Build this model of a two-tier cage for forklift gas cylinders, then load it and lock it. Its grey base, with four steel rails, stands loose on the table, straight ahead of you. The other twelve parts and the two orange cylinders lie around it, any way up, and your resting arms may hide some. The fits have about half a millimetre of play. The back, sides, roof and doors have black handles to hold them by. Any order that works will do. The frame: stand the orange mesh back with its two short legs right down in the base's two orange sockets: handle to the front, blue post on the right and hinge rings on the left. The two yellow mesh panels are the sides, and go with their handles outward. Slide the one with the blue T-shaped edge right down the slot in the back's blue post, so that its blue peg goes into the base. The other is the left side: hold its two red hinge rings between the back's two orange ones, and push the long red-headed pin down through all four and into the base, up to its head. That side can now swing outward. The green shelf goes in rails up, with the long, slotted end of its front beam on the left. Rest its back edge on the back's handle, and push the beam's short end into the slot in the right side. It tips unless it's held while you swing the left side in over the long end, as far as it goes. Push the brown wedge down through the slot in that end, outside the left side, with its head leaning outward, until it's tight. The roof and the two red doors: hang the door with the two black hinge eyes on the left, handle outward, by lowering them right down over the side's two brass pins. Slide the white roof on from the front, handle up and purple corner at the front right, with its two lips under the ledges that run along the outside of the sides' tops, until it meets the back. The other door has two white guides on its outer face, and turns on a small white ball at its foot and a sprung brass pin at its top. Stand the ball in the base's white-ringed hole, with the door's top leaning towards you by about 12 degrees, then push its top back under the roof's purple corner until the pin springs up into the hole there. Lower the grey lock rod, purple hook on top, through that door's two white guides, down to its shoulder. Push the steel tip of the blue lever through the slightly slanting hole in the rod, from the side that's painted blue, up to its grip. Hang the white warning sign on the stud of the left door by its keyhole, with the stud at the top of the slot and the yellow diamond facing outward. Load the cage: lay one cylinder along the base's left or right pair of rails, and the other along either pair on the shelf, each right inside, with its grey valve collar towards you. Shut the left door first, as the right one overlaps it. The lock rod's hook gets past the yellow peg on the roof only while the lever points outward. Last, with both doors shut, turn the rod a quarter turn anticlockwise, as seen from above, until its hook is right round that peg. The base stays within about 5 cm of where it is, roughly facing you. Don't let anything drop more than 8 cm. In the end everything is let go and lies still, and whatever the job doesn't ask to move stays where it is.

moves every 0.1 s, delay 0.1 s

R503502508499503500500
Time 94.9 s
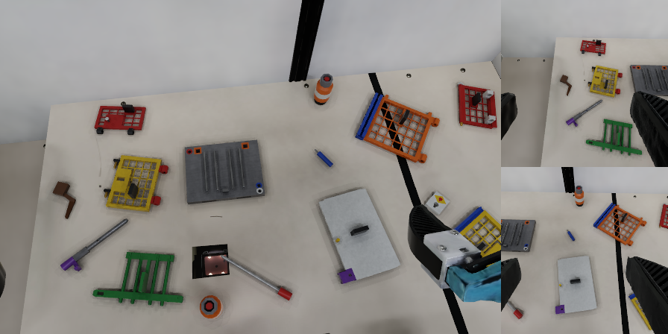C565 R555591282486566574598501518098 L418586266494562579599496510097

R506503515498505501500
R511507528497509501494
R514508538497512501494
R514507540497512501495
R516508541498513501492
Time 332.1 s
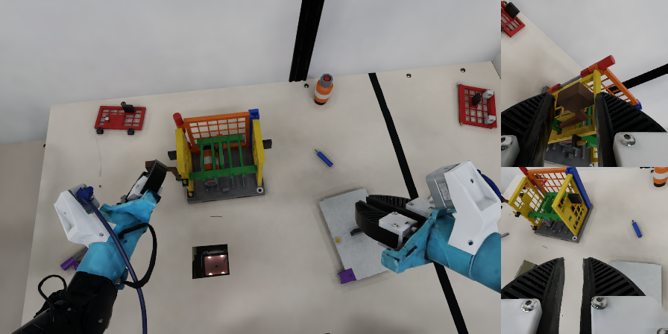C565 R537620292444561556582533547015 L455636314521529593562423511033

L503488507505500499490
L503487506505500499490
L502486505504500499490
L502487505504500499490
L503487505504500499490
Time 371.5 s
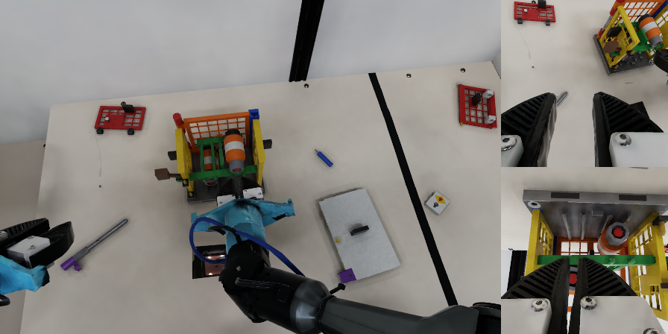C565 R491650311490561578401503485006 L426622286533569565594473480029

R524498490497511504500 L476513540492494507509
R528499494496513504500 L478514541493494507505
R523499496497511503500 L483511531495495505500
R525500499496512504500 L486512532496496505508
R529501501496514505500 L488513536497496506508
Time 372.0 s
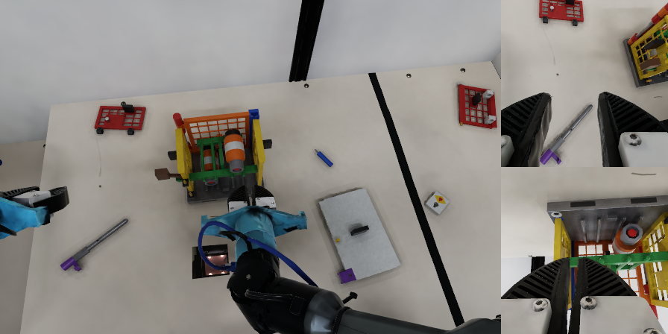C565 R497649308496564577400499495005 L418627301524578558597477490039

R533501501495516506500 L487514542497496507500
R527501500496513504500 L489511533498497506500
R527501499496513504500 L492512534499497506507
R529502498495514505500 L495513537500497507507
R532502498495515506500 L496515543500497507500
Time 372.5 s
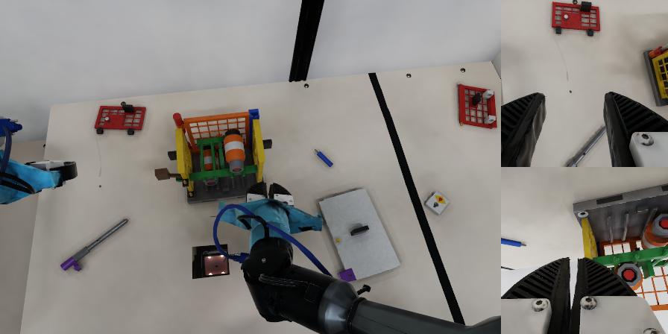C565 R507650310504568573401493513005 L415632316517582555598484494051

R526502497496513505500 L495512534501498506500
R525502495496513505500 L498512534501498506507
R526502494495514505500 L501514537502498506507
R529502494495515506500 L504516543502498506500
R524502495496513504500 L502512534502499505500
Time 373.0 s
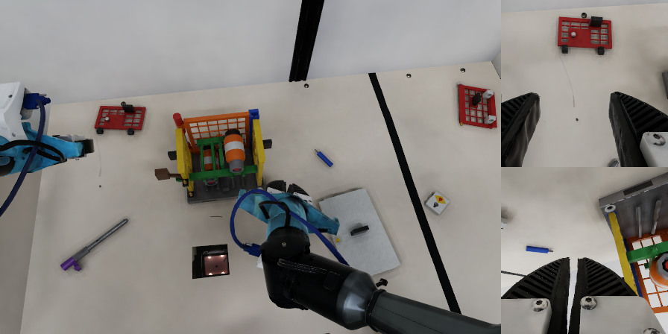C565 R514650310510572568405488527005 L415638328511583554599489497058

R523503493496513505500 L505512533503499505506
R524503492495514506500 L508514535504500505506
R527503491494515507500 L512516541505500505500
R522502492495512505500 L509513532504500505500
R521503490495513505500 L511513531504500505506
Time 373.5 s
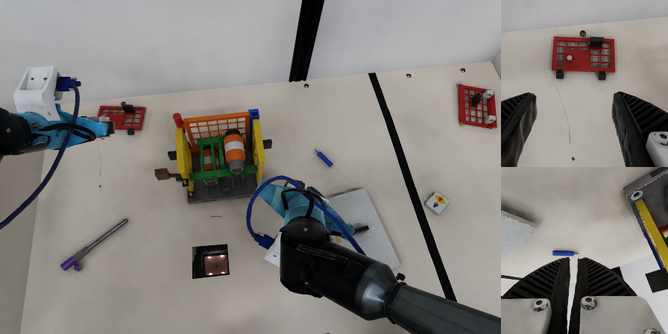C565 R522651309516577562412483543005 L419645341506583555600494497063

R523503489495514506500 L514514534505500505506
R525504488495515506500 L516515537506501504500
R528504486494518508500 L516514533505501504500
R529505484493521510500 L514512528505501503500
R529505481492523512500 L509505518504501503500
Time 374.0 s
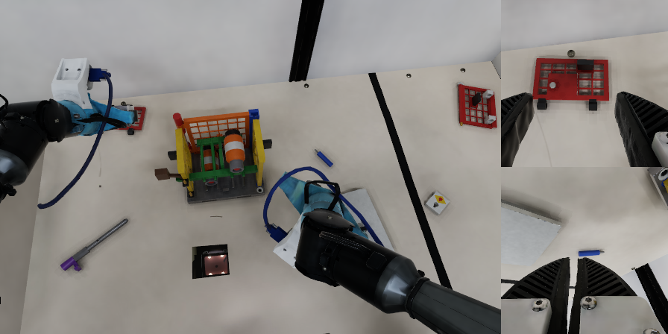C565 R531652307519582554422479560005 L424652353503582558600498497069

R527505479492523512500 L504500511504501502500
R524505478492523513500 L501498507503501502500
R522505477492523513500 L501497507503501502500
R519504477492523513500 L501497506503501502500
R517504476492523514500 L501498505503501501500
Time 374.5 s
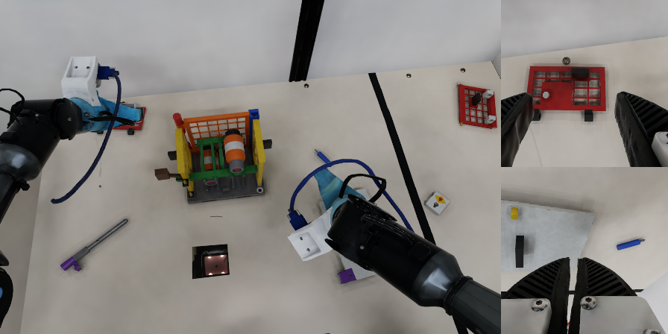C565 R540653301519590540448475581005 L426653355502581559600499497069

R514503476493523514500 L501499504
R512502476493522515500 L501500502
R508502477493522515500
R506501477493522515500 L501502500
R503500478494521515500 L500502499
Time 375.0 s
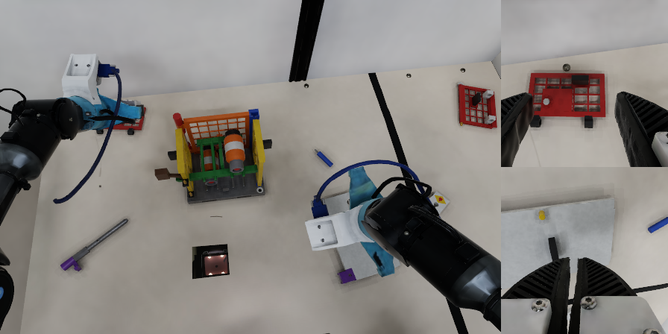C565 R546653295512595528479475595005 L426652357502579561600500497069

R502499478494521516500
R499498479494521517500
R497497480494521517500
R494496482495521517500
R493494483496521518500
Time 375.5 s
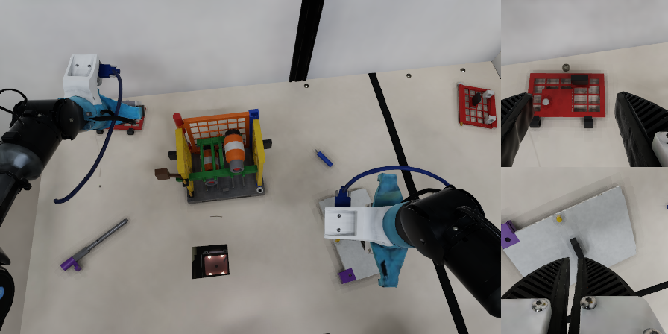C565 R547651289499598520511481598005 L426652357502579561600500496069

R491493485496520518500
R490492486496520519500
R489490488497520519500
R488489490497519519500
R487487492498519520514
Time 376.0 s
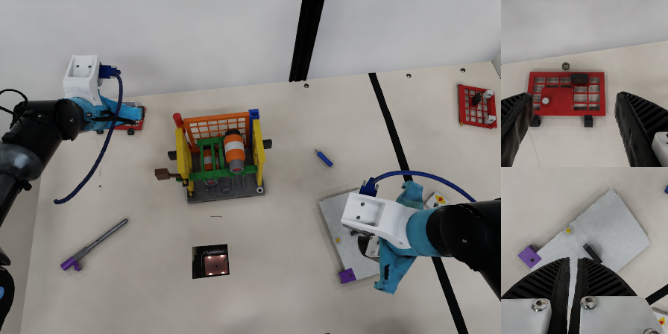C565 R545647286482596520540489591005 L426653357502579561600500496069

R486485493498519520500
R486483495499518520496
R486482497500518520491
R486480499501518521495
R486478500501518521500
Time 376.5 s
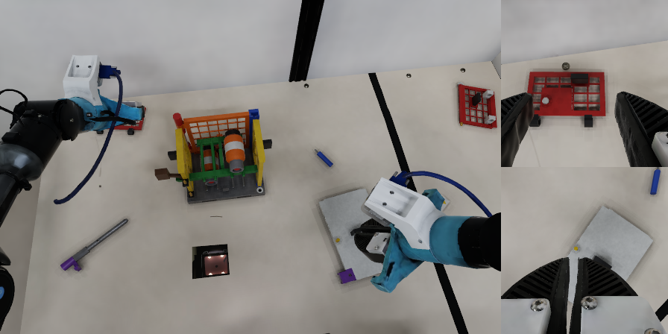C565 R542641286465590527563501577006 L426653357502579561600500496069

R486476502502517522500
R487474503503516522500
R488473505504516521500
R489474505504514520500
R491479503503510516500
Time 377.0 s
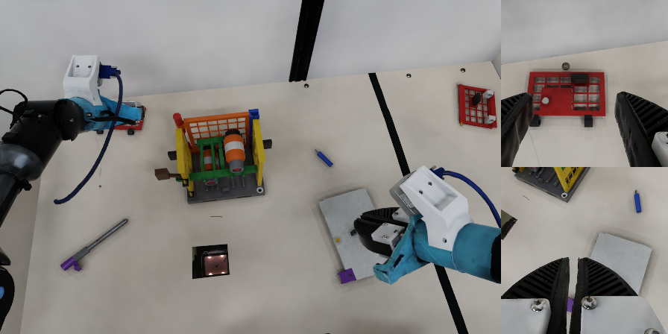C565 R539631289451577542578516561006 L426653357502579561600500496069

R492482502502508514500
R493484501502507512500
R493486500502506511500
R493487500502505510500
R493488500502504509500
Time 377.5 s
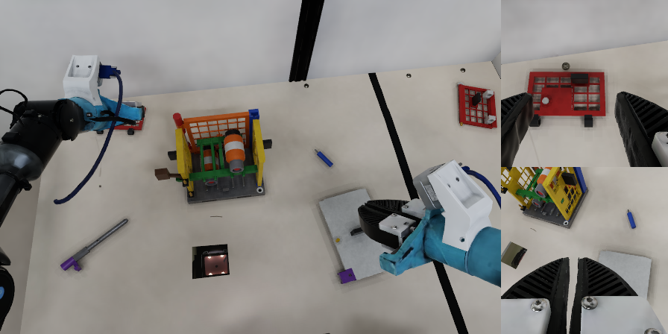C565 R539624292447568551582525552006 L426653357502579561600500496069

R493488500502504508500
R494489500502504508500
R494490500501504508500
R494493499501502507500
R494495498500501505500
